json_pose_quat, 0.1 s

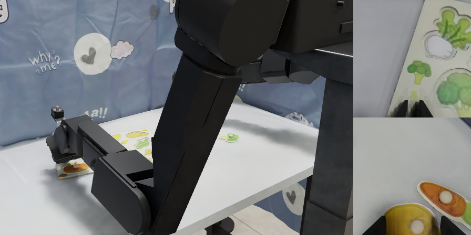R 592 -153 30, 41 58 -71, 82 -57 1, 47. L 532 274 18, 69 -1 -72, -1 -100 0, 10. Camera -411 609 510, 74 -56 -37, -60 -80 0
{"right": {"position": [0.592, -0.153, 0.030], "rotation": [0.174, -0.819, -0.428, -0.340], "gripper": 0.047}, "left": {"position": [0.532, 0.274, 0.018], "rotation": [0.004, 0.929, -0.002, 0.371], "gripper": 0.010}}

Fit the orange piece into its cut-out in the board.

{"right": {"position": [0.594, -0.153, 0.023], "rotation": [0.172, -0.821, -0.426, -0.339], "gripper": 0.046}, "left": {"position": [0.528, 0.274, 0.011], "rotation": [0.007, 0.933, -0.001, 0.359]}}
